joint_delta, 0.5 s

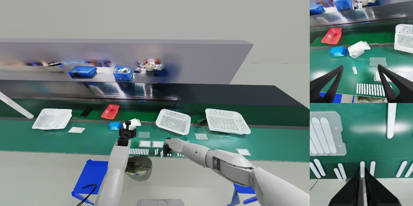R joints -39 -18 88 52 -116 -31 -43, 498 -66 13, 0 0 -100, -6 -100 0, 12. L joints -5 8 -1 -93 2 36 -1, 604 280 250, 79 7 -61, -1 -99 -12, 90. Torso joints -39. Base. Camera 157 59 1012, 71 0 -70, 0 -100 0

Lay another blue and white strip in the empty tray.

R500491499529491500478494 L500500500500500500500499 B500500500
